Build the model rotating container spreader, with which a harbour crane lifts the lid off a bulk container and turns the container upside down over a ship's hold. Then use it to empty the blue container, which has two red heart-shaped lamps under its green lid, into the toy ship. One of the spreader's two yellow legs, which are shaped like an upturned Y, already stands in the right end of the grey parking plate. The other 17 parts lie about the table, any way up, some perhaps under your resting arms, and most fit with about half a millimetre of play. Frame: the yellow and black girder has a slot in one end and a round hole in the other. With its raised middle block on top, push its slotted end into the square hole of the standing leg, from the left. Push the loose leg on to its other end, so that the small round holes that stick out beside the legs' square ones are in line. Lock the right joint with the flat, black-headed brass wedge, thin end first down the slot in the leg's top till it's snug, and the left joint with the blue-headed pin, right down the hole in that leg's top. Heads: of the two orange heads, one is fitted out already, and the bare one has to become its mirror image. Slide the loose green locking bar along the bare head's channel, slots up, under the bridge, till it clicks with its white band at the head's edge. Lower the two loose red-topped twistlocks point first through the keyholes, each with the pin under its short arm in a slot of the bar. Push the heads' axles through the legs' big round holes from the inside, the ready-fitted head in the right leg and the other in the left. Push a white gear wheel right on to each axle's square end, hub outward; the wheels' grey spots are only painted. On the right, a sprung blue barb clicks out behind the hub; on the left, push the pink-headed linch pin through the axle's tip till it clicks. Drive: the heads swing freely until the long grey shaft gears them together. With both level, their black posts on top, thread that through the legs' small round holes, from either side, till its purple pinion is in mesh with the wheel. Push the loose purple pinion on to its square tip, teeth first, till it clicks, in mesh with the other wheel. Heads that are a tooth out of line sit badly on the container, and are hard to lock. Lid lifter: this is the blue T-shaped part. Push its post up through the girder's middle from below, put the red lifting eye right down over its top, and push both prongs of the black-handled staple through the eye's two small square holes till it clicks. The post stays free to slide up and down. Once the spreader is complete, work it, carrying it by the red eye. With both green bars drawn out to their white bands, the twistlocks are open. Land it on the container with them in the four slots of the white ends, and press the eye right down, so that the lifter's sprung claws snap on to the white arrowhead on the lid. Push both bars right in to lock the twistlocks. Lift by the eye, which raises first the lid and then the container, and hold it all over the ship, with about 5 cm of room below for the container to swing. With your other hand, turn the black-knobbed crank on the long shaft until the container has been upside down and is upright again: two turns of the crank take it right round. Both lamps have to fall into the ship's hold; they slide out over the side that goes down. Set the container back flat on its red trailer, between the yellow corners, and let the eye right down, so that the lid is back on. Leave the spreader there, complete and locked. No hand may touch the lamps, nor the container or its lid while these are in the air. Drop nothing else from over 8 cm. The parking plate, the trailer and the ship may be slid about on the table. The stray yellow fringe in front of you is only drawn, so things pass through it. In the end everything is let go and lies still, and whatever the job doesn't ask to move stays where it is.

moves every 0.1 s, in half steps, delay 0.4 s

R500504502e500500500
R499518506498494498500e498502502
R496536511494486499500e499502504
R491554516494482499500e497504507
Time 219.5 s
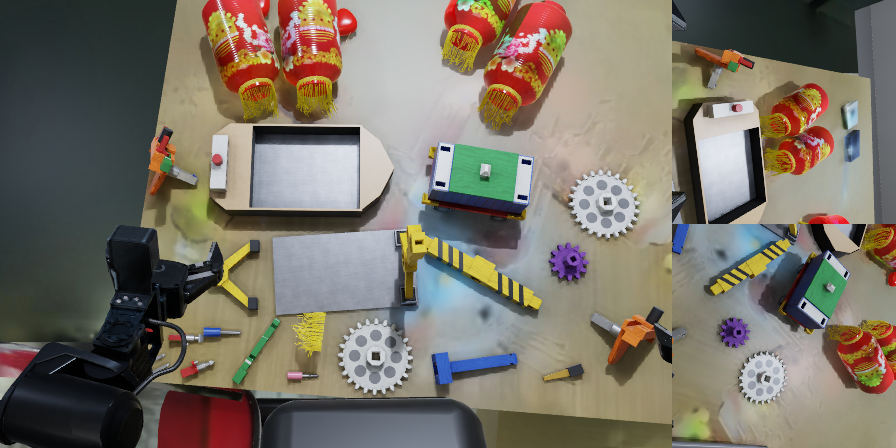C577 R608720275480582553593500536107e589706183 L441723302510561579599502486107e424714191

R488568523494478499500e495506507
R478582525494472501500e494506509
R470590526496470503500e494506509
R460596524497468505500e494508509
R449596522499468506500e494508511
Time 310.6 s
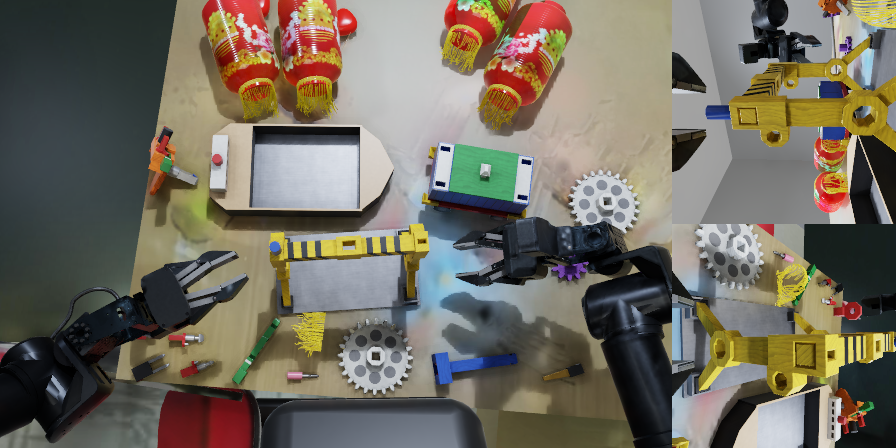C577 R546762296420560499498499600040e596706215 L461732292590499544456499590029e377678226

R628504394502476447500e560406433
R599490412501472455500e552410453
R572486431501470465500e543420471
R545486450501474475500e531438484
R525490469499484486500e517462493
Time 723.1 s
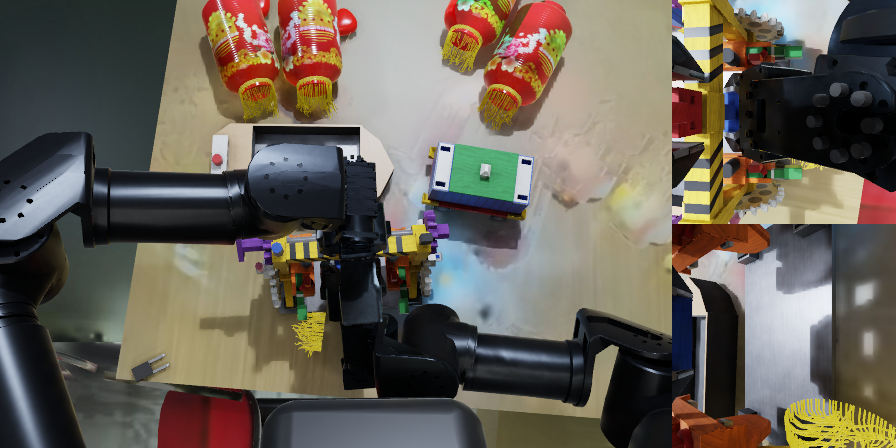C577 R500762301495574568400499494050e584704245 L501734299500600499400500494048e419656282

L501434506
L499430504
L497416505502498500494
L494404503502496500494
L484408499504490499500
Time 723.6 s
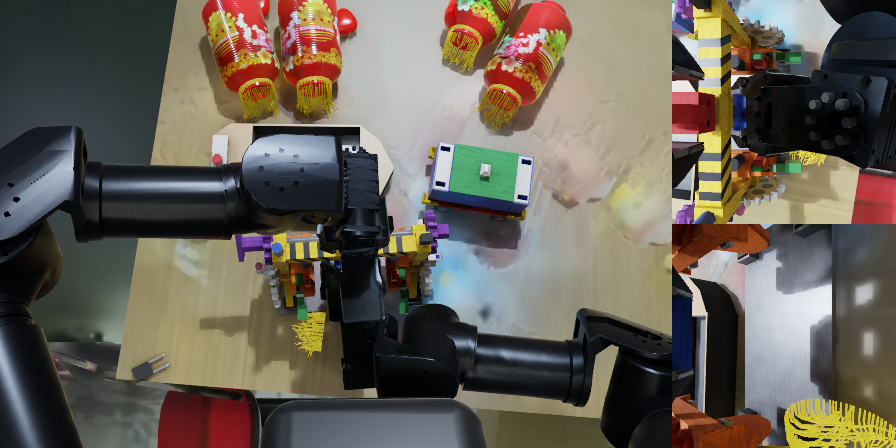C577 R500762301495574568400499494050e584704245 L501727299500600499400500494048e419654282

L470418494504484499500
L452452485502476500500
L441480481502470500500
L434510474500470502500e443484468
L434524474500470502500e447486468
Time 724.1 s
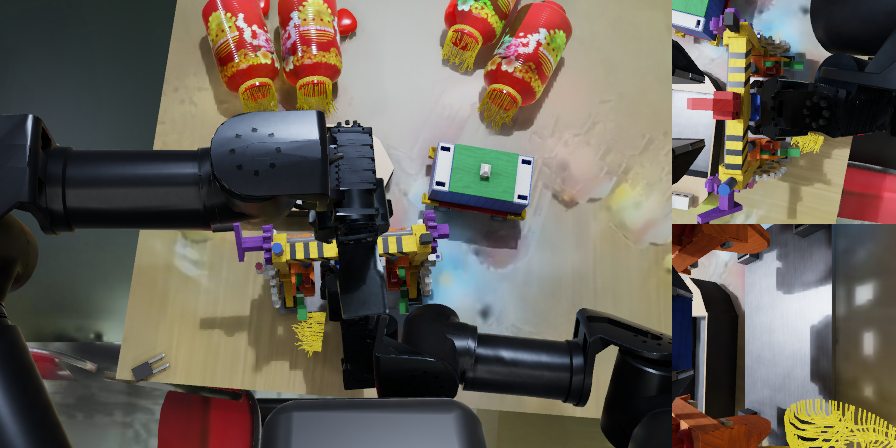C577 R500762301495574568400499494050e584704245 L498706298500600499401500489043e414645281

L447522480501476504500
L450524481500476502500
L443530478502472502500
L447528480500476502500
L450530475498478502500
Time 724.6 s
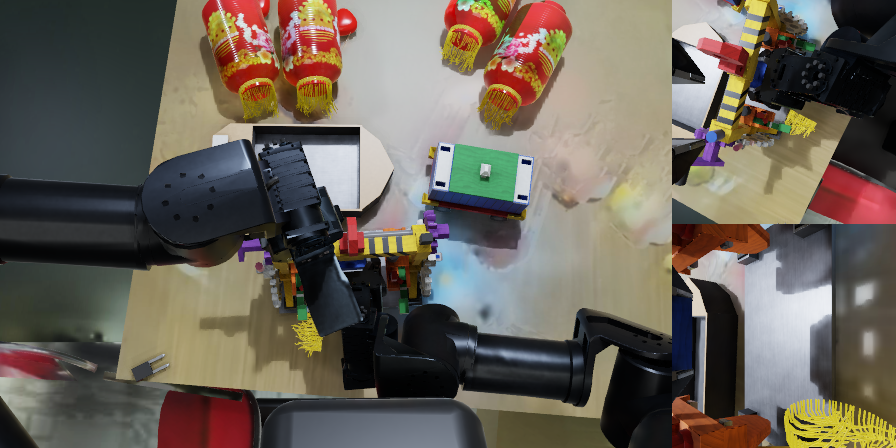C577 R500762301495574568400499494050e584704245 L484705293499600500407499464043e401641274

L444532476500472502500
L449530477498476500500
L449530477498476500500
L443532478500470502500
L448528475498476502500
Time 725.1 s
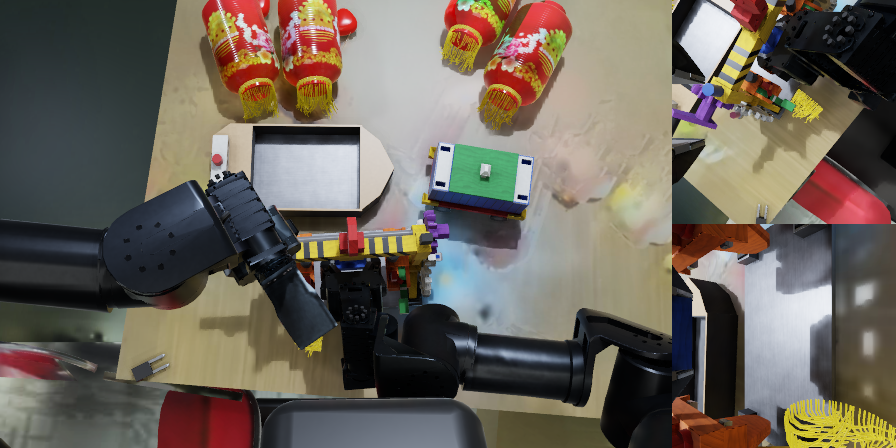C577 R500762301495574568400499494050e584704245 L471711289497600502417499444043e392644267

L450528475498476502500
L442532477500472502500
L448530475500476500500
L448530475498474500500
L444534476498470502500
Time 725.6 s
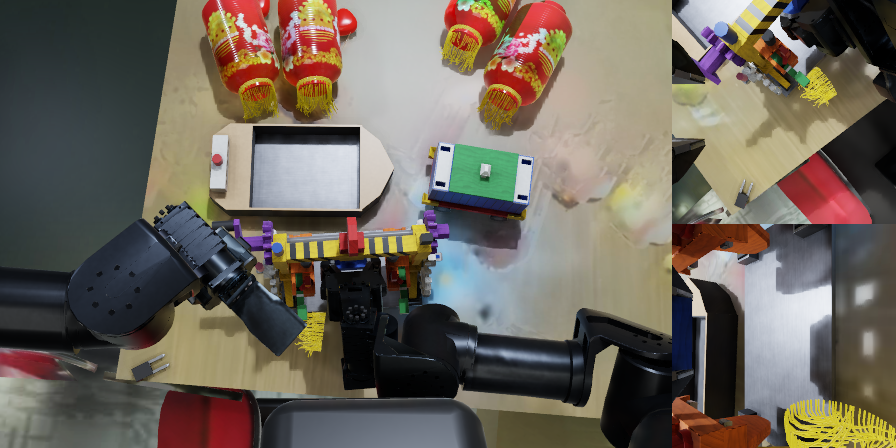C577 R500762301495574568400499494050e584704245 L458719284496600501433498426043e383647257

L451530477498476502500
L450530475498476502500
L442532477500472502500
L448530475500474500500
L448530475500474500500
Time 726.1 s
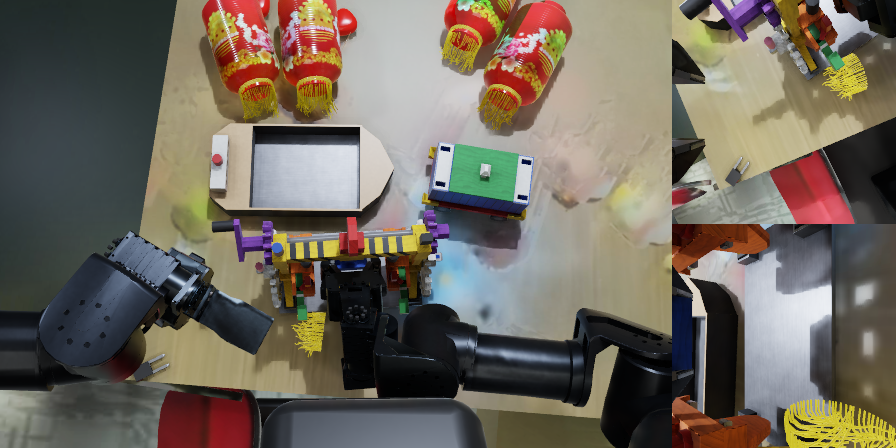C577 R500762301495574568400499494050e584704245 L444726279495600501452498412043e377650247

L442532475498472502500
L448528475498474502500
L449530477498474502500
L442532475498472500500
L447528478498474502500
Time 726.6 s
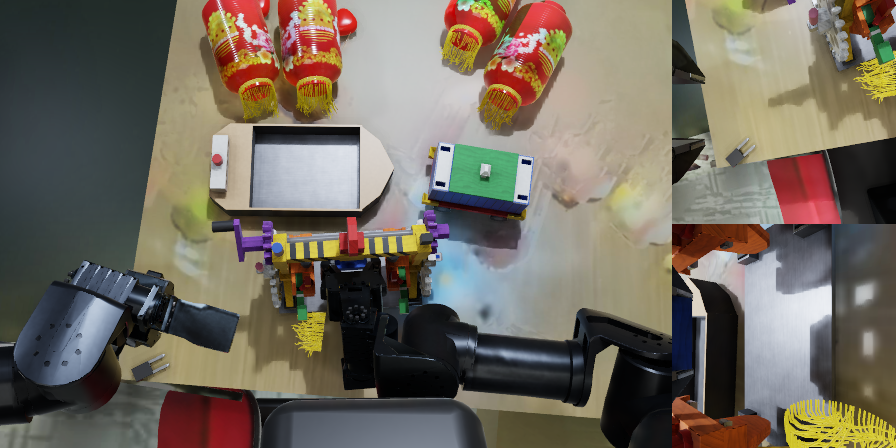C577 R500762301495574568400499494050e584704245 L431733274494600501473499404043e372652235

L447528480500474502500
L445530478500472502500
L447526480500474502500
L448526482500474502500
L441532479500470502500
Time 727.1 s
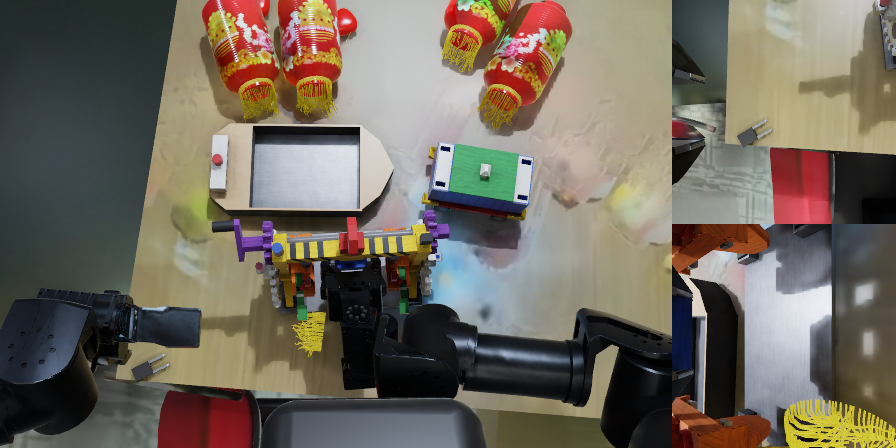C577 R500762301495574568400499494050e584704245 L418741268493600499496499400043e369652224

L448526484500474502500
L455534480500472502500
L457544478500468502500
L466528484500480502500
L494532489500484502500
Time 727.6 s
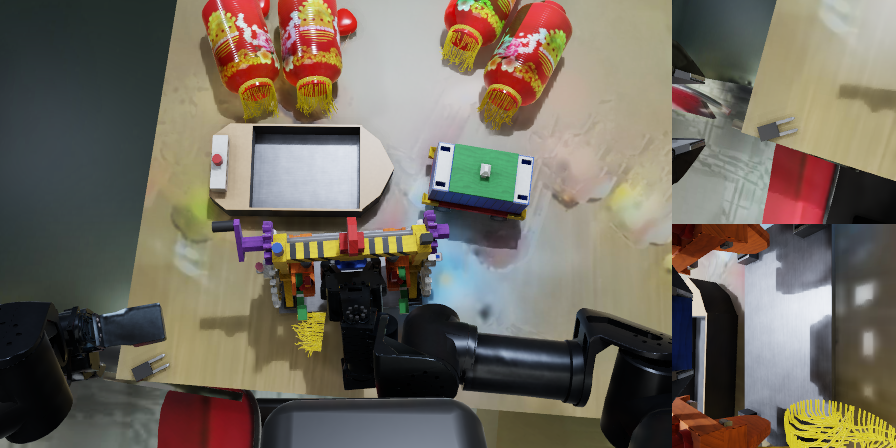C577 R500762301495574568400499494050e584704245 L405749263492600498520499402043e368650216

L518550486502480500500
L533548494500486502500
L540536498500494500500
L541528502500498500500
L529520501
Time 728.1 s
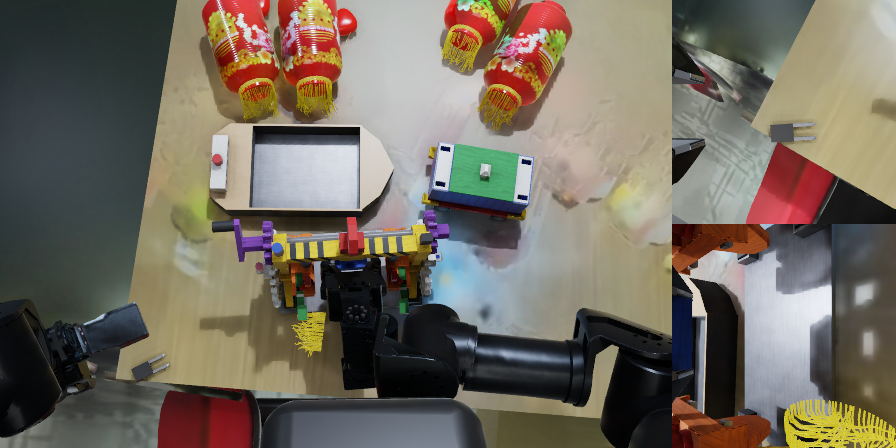C577 R500762301495574568400499494050e584704245 L400758258491600497540500409043e368651217

L523514504e508522521
L523512502e507522515
L522512498
L518510497
L513506502
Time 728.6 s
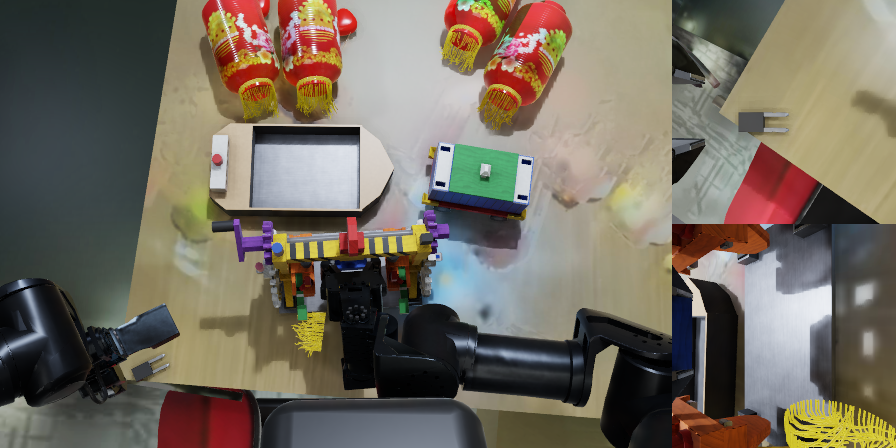C577 R500762301495574568400499494050e584704245 L407766257491600496545501411043e370654230

L513506502
L511506502
L511506502
L511504502
L509502502
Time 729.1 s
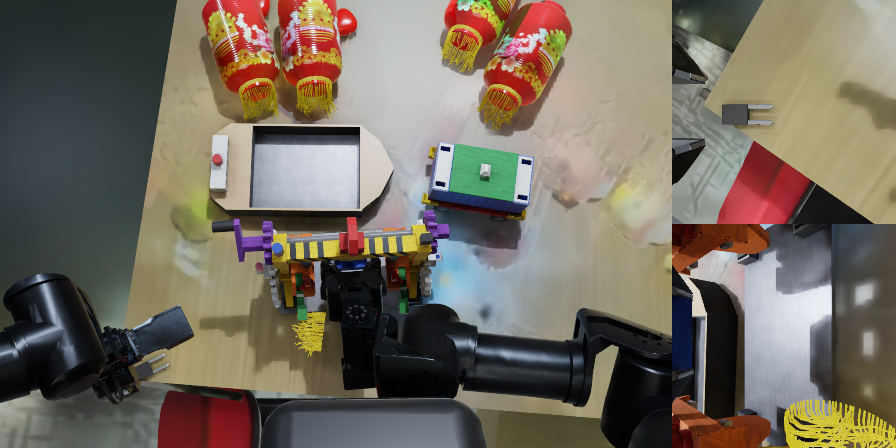C577 R500762301495574568400499494050e584704245 L412768257491600496545501411043e372658233

L505502503
hold
hold
hold
hold
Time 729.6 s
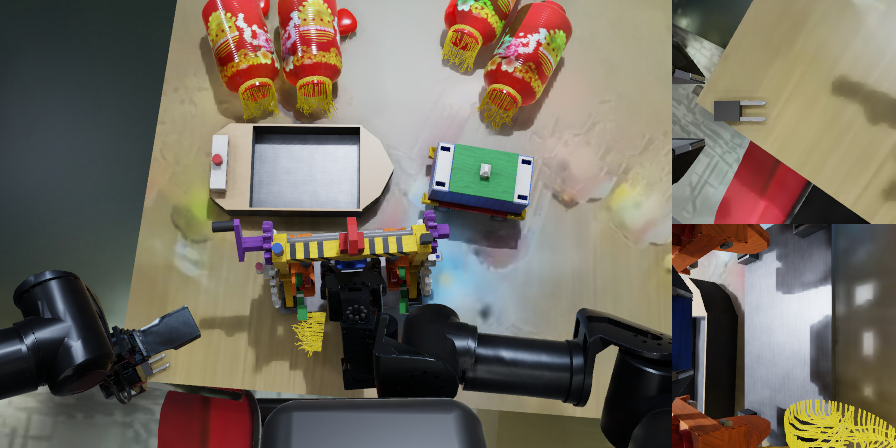C577 R500762301495574568400499494050e584704245 L414769257491600496545501411043e373659235

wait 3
L500516498
L498534498
L495544495498498500500
L495544493
L495540493
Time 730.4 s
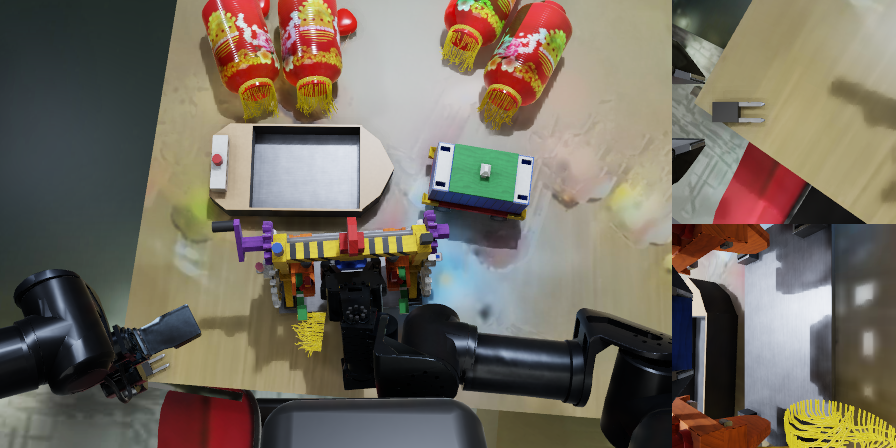C577 R500762301495574568400499494050e584704245 L414770258491600497545501411043e373660236

L495536493
L495536493
L495534495
L497524493
L497516494
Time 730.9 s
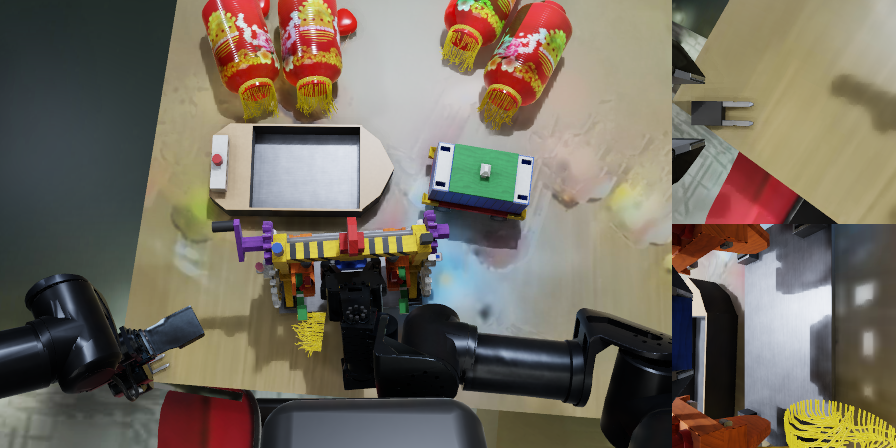C577 R500762301495574568400499494050e584704245 L414780258492600496546501411043e375664238

L497512496
L497512496
L497506496498502500460
L497502496498502500460
L498500498500500502469
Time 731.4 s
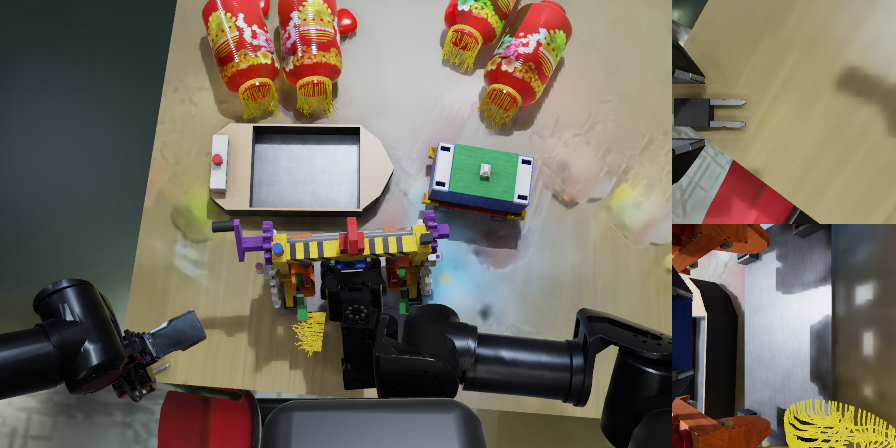C577 R500762301495574568400499494050e584704245 L413786257491600496546501411043e377666240

L498500500500500502478
L500500500500500500478
L500500500500500500478
L498490500
L498480500
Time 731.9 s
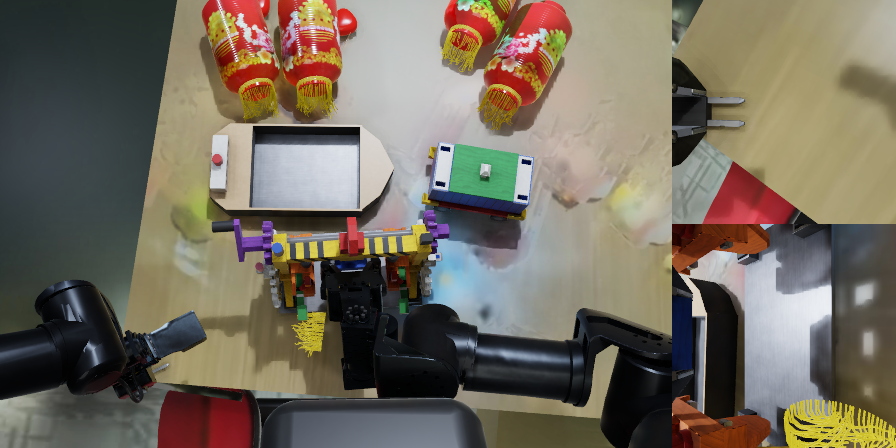C577 R500762301495574568400499494050e584704245 L413787257491600496546500411022e377667240

L498464500
L498454502
L499448504
L499448504
L501468504
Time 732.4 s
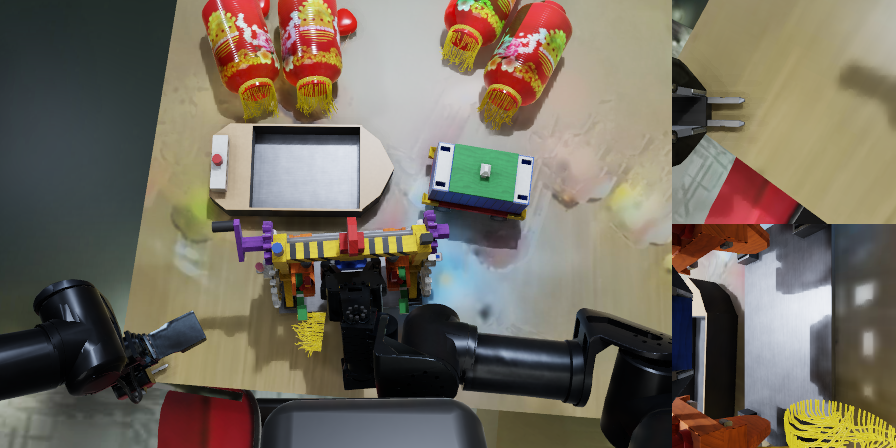C577 R500762301495574568400499494050e584704245 L413784256491599495546500411022e376666240

L501488504
hold
hold
hold
hold
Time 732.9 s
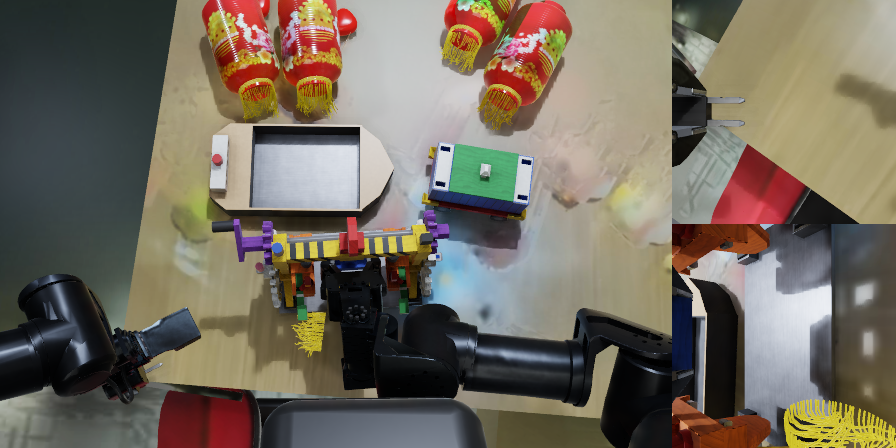C577 R500762301495574568400499494050e584704245 L413775256491600496546500411023e374661236

L500476502
L502454502
L515426515503504495490
L525410526508506488490
L534414538513510483490
L537426542515514481490
L543446545516518477490
L546458546517522474490
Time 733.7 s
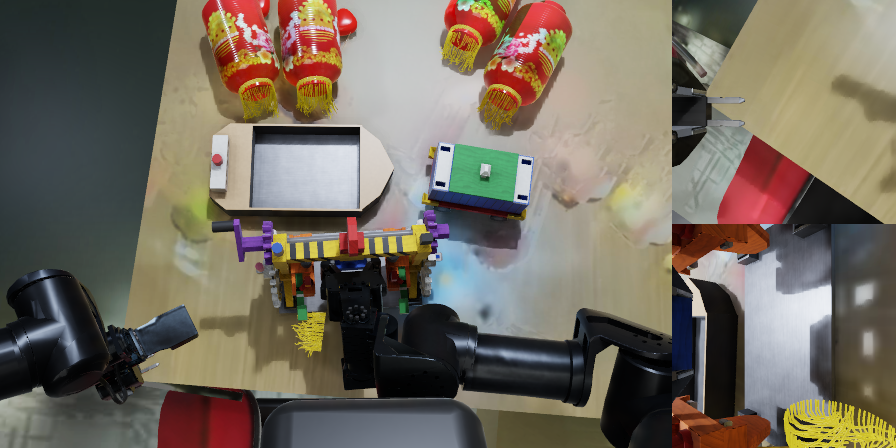C577 R500762301495574568400499494050e584704245 L415764257493600496545499411023e372657233

L544470538515524475490
L543474534513524475490
L539478533510526478490
L537478536511530482490
L535480536509532484490
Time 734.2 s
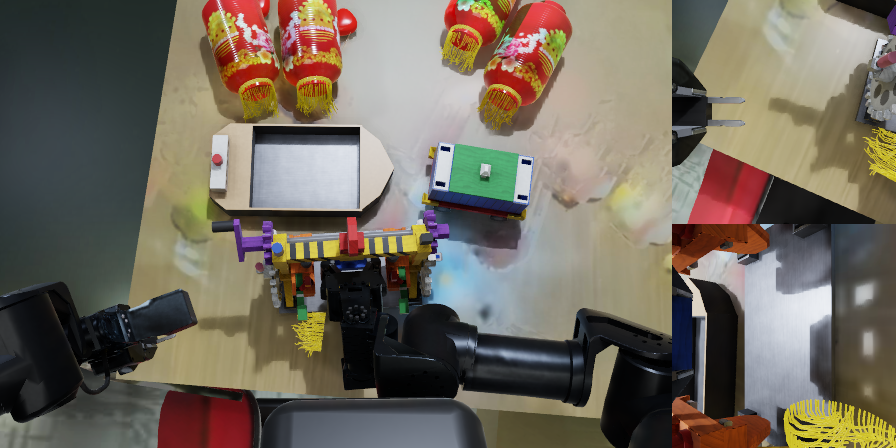C577 R500762301495574568400499494050e584704245 L426749269513599509530505405023e368651223

L535480536509532484490
L536480540510532488490
L536480538510534490490
L536478538509536492490
L534480538509536494490
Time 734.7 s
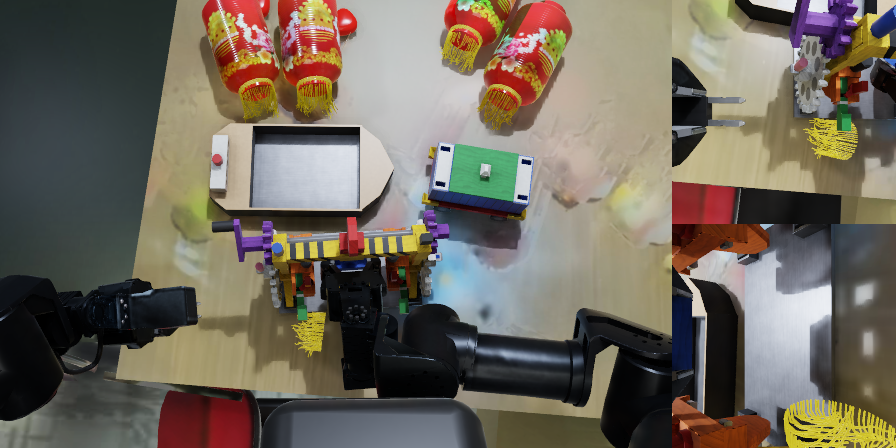C577 R500762301495574568400499494050e584704245 L437742278535593512505511401023e368650219

L536478540509538496490
L534480538508538498490
L534480538508536500490
L534480536508536500490e517516548
L534480536509538502490e520518549
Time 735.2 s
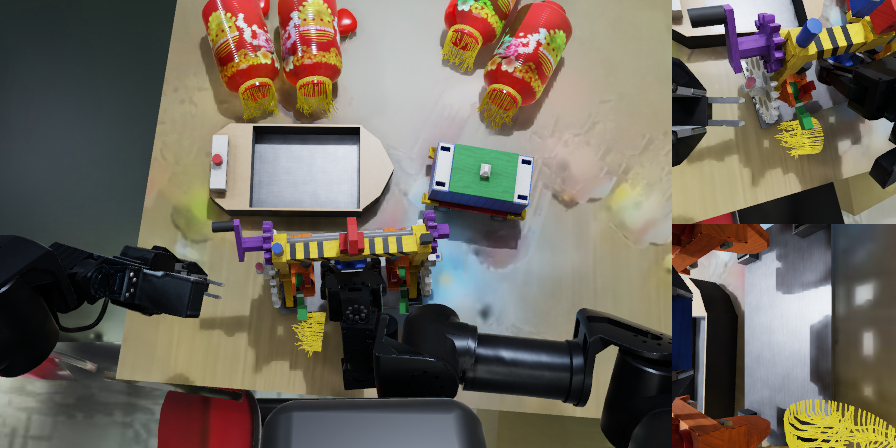C577 R500762301495574568400499494050e584704245 L446737287545589506475519405023e369651226

L533484532509536504490
L533484532508536509490
L533482534508536511490
L534480536510536510490
L531480535511536512490
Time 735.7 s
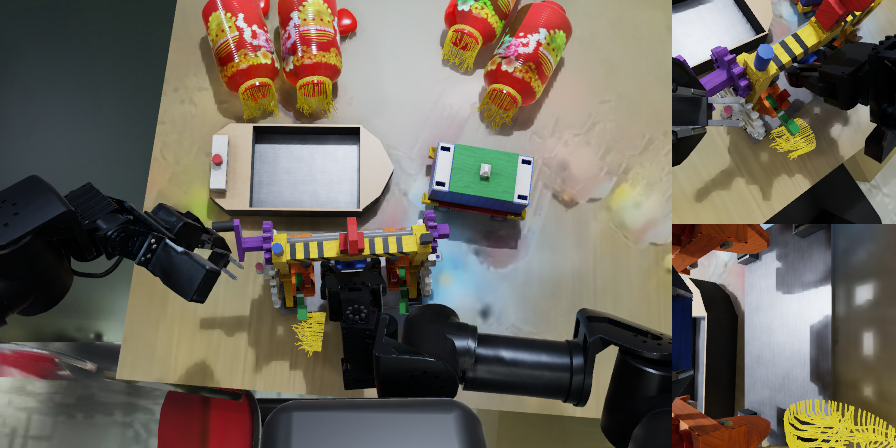C577 R500762301495574568400499494050e584704245 L454732295545589497445525420023e373653239

L529480535511536514490
L531480535511534514490
L531482533511532516490
L531482533512532518490
L533482532512532518490
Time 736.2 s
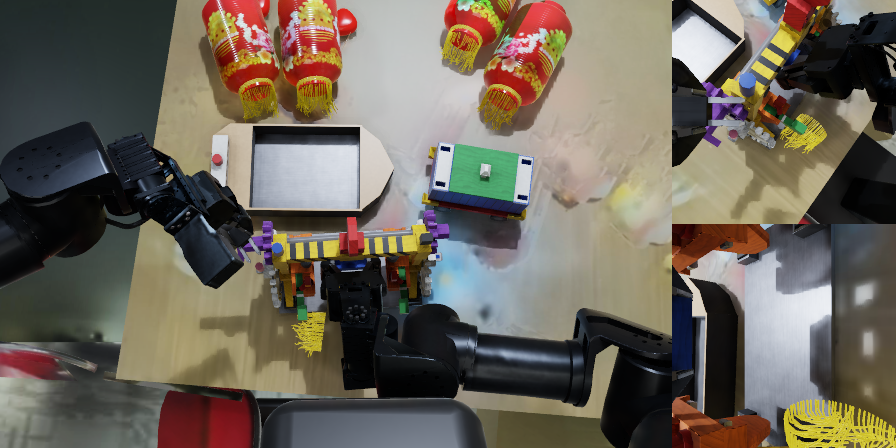C577 R500762301496574568400499494050e584704245 L461728302535593491423524441023e380654252

L531484533512532520490e552500549
L538492529512530520490e558502548
L552496527512528518490
L561508519509522517490
L566518516509516513490
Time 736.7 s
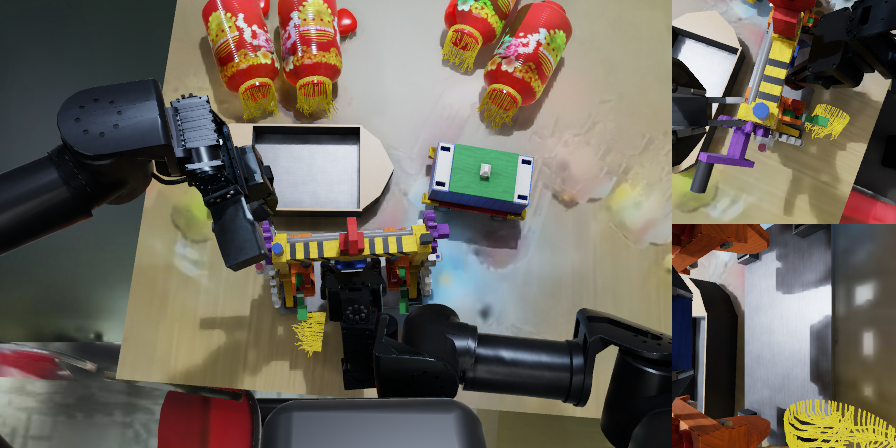C577 R500762301496574568400499494050e584704245 L468723310519598493406515469023e391652266

L553520508504510509490
L549522503501506506490
L549526503
L549526499500504502490
L535522499
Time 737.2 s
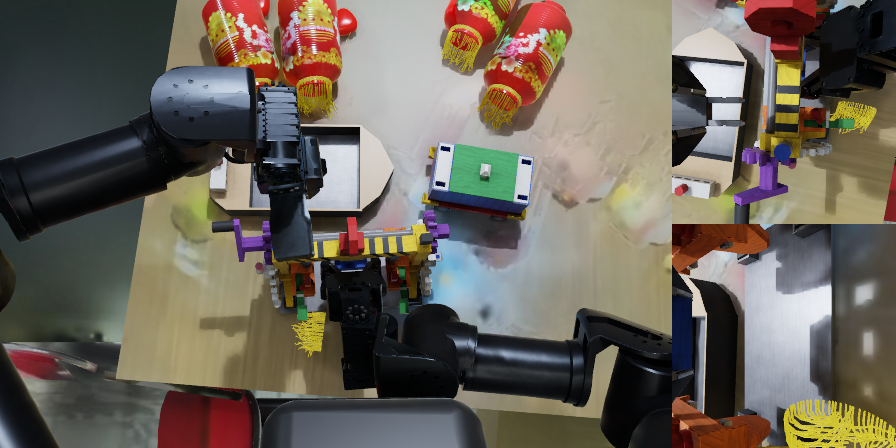C577 R500762301496574568400499494050e584704245 L483724317502600500400502491023e408653278

L528518499
L524516497
L520514496
L514514497
L512512500
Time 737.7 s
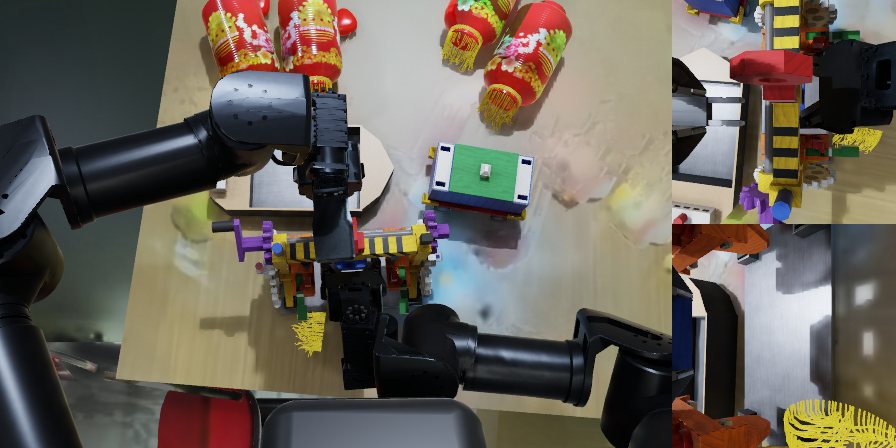C577 R500762301496574568400499494050e584704245 L493728317500600501400500494023e419655282

L512510498
L508508498
L507508497
L507508495
L509508492
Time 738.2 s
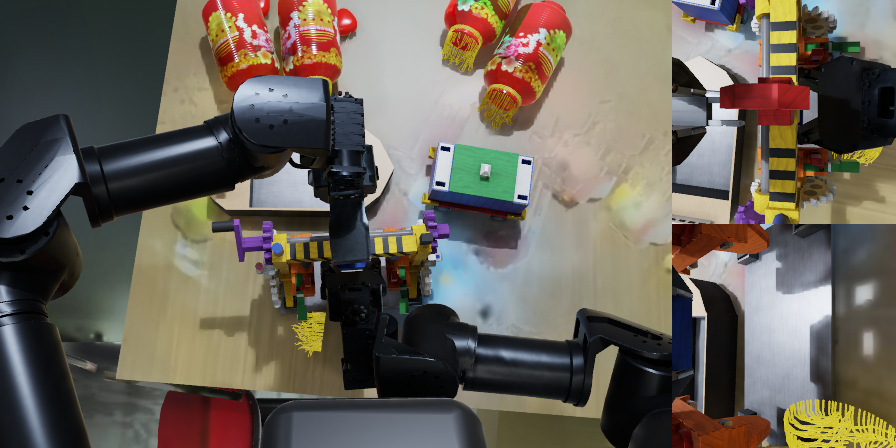C577 R500762301496574568400499494050e584704245 L497730317500600501400500494023e422656283

L505506495
L502504498e504512499
L500504498e502512498
L502504498
hold
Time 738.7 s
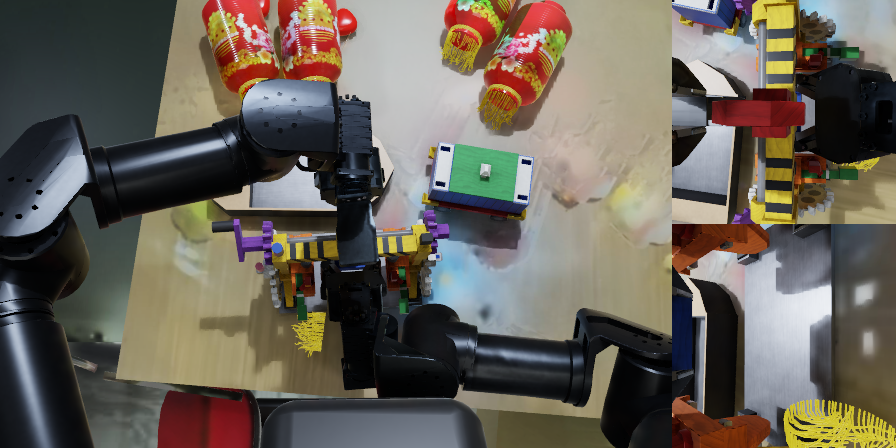C577 R500762301496574568400499494050e584704245 L500731317500600501400500493023e424657283

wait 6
L499500494
L500498488
L498498488
L498498492
L499500494
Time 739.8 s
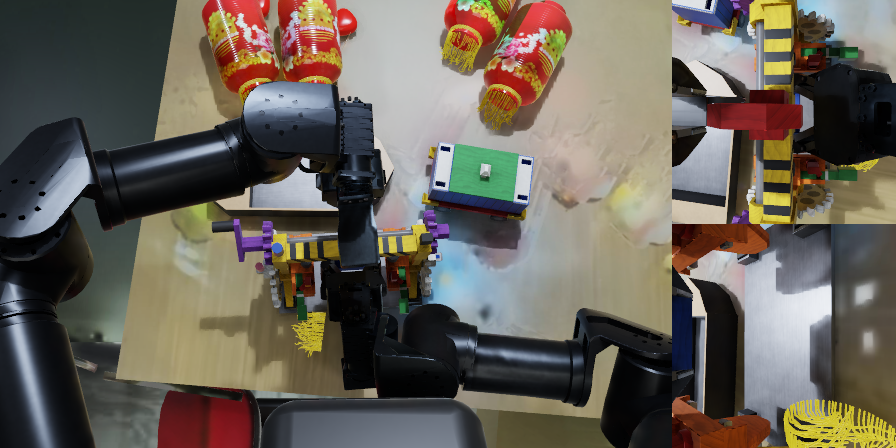C577 R500762301496574568400499494050e584704245 L500732316500600501400500494023e424659283

L499500494
L497500493
L498500492
L499500494
L499500496
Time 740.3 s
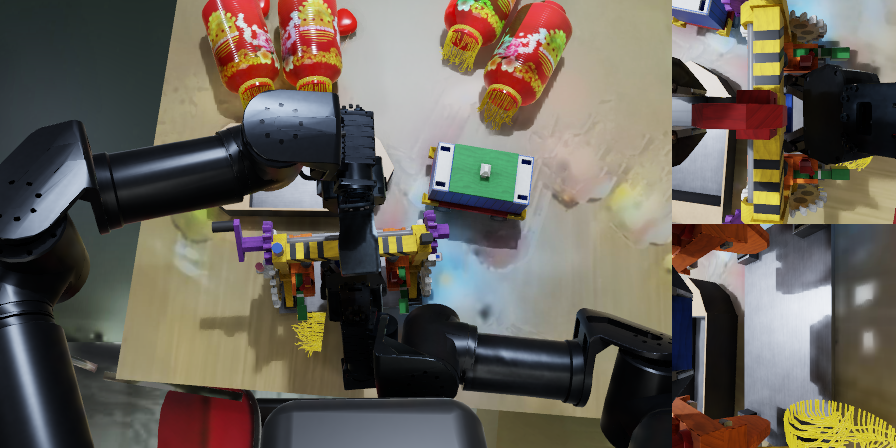C577 R500762301496574568400499494050e584704245 L500731314500600501400500494023e423659282

hold
hold
hold
L500500498504500499490
L500500498506500501490
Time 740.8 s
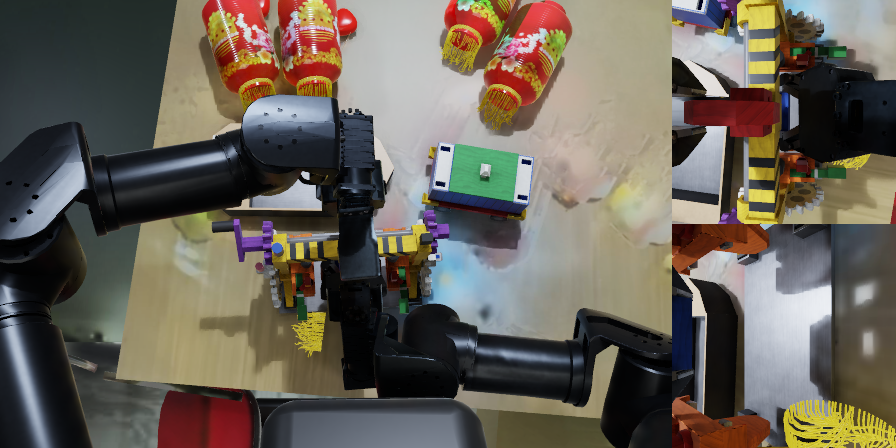C577 R500762301496574568400500494050e584704245 L500731313500600501400500494023e422659282

L500500498506500501490
L500502498506500501490
L500502498
L499502496504502499490
L499502496506502501490
L499502496506500501490
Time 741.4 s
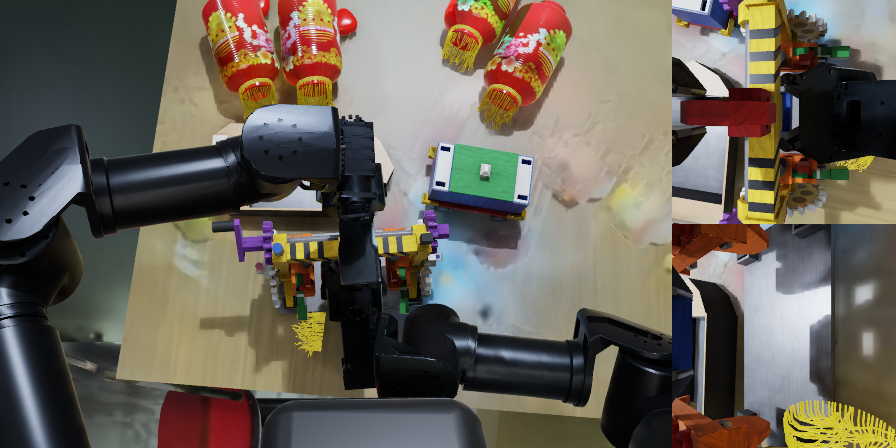C577 R500762301496574567400500494050e584704245 L500731313500600505400500494023e421659282

L500502492
L500502488
L501504485
L501504485
L502504481
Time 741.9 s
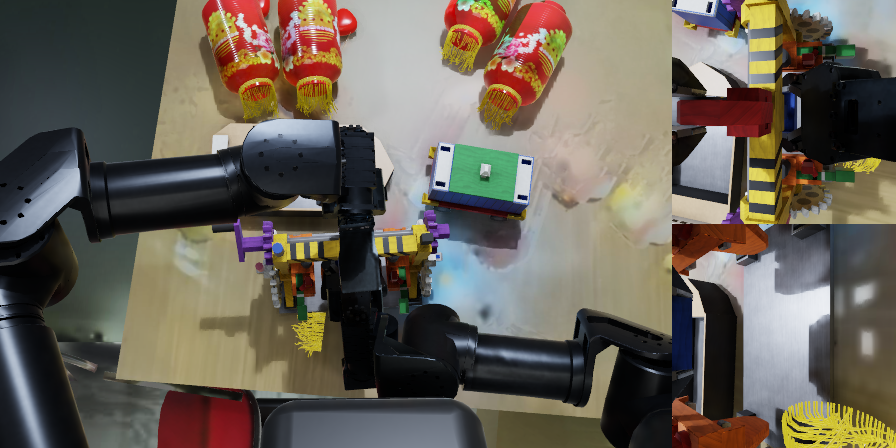C577 R500763301496574567400500494050e584704245 L500731312500599510400500494023e420659282

L502504479
L502504477
L502506477
L502506479
L502506479
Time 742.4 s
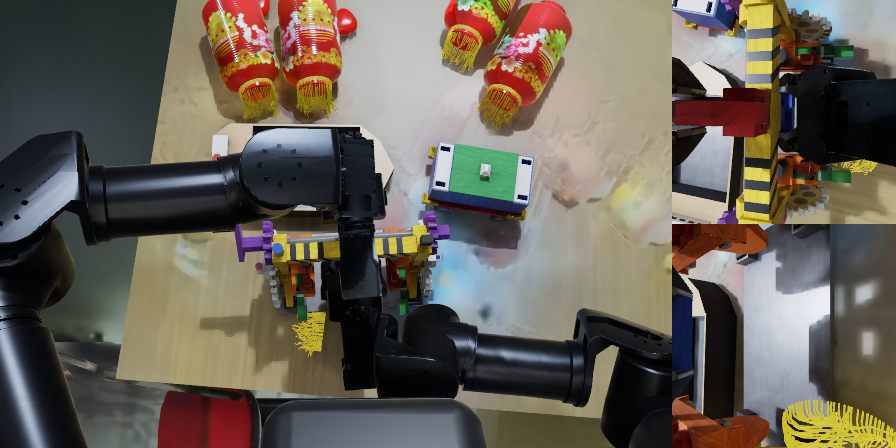C577 R500762301496574567400500494050e584704245 L500730311500599511400500493023e419659281

L502506479
L502506481
L503506483
L501506485
L502506487
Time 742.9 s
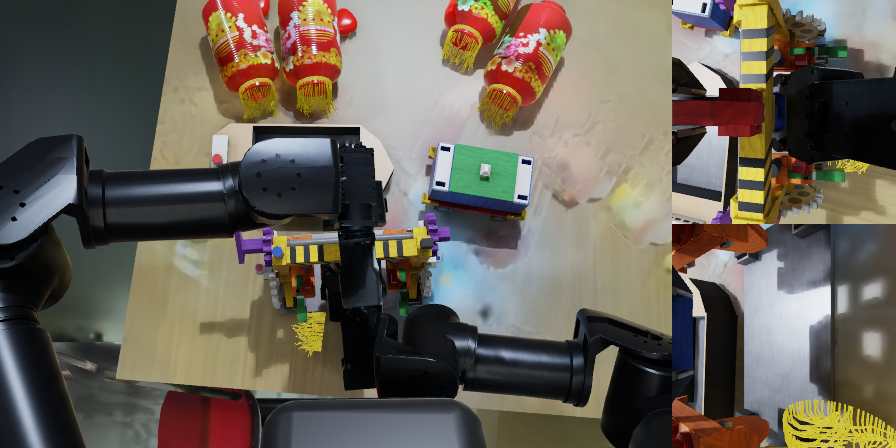C577 R500762301495574568400500494050e584704245 L500730309500599511400500493023e419659281

L502506489
L502506491
L502504491
L502504491
L500506492
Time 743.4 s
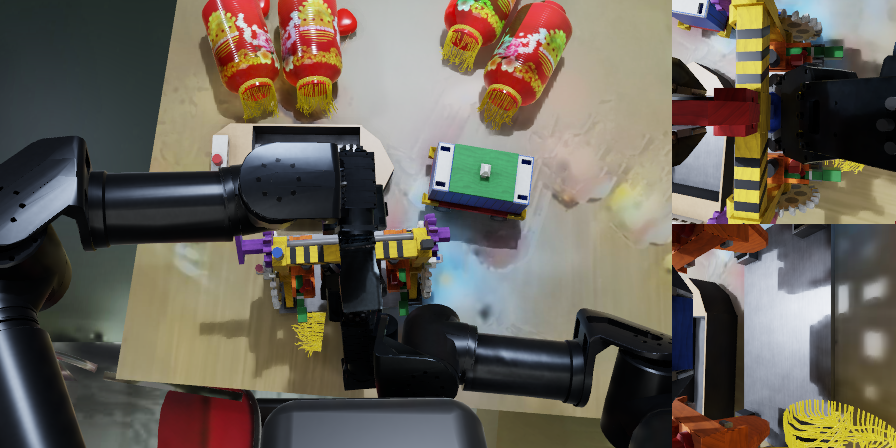C577 R500762301496574568400500494050e584704245 L500730307500599511400500493023e418660281

L500504492
L500504492
L500504492
L500504492
L500504492
L501504494
L501504494
L501504494
L501504496
L501504496
L501504496
L501504496
L501504496
L501504496
L501504496
L501504496
L501502496
L499502496
L499504496
L501502496502502500490
L501502496504502501490
L501502496504502501490
L501502494504502501490
L501502494506502501490
L501502494506502499490
L500502492
L500502490
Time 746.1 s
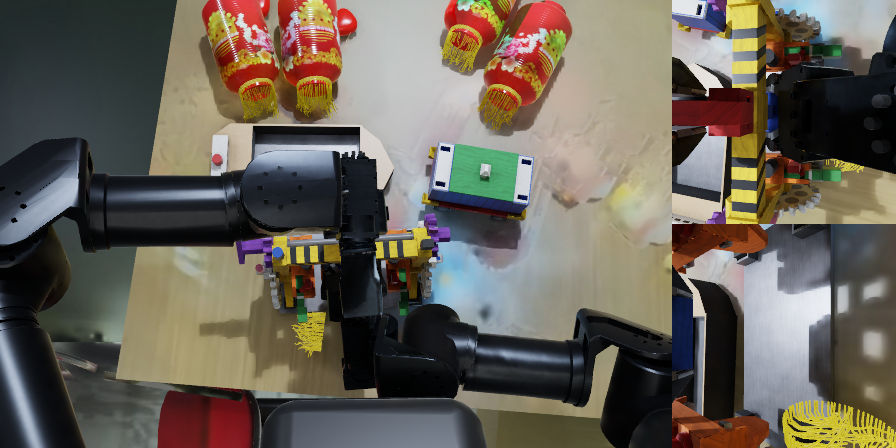C577 R500762301496574567400500494050e584704245 L500730307499599513400500494023e418660281

L500504488
L502504487
L501504485
L501504485
L502504487
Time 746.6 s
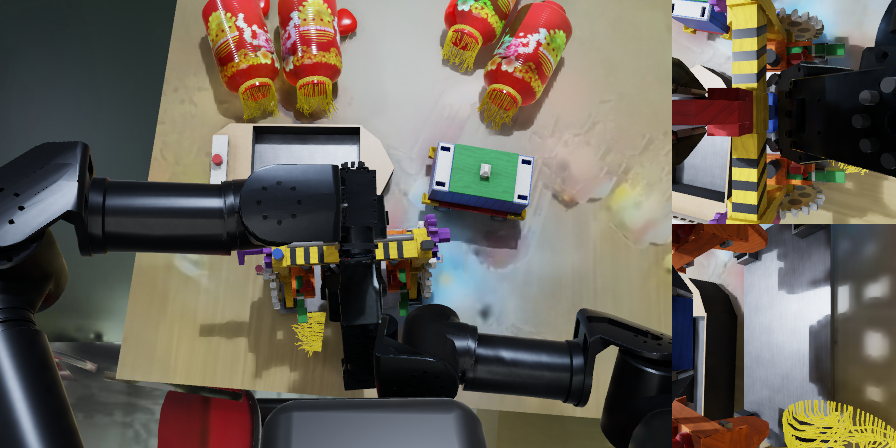C577 R500762301496574567400500494050e584704245 L500730306500599517400501495023e418660280

L500504492
L501504494
L501502496
hold
hold
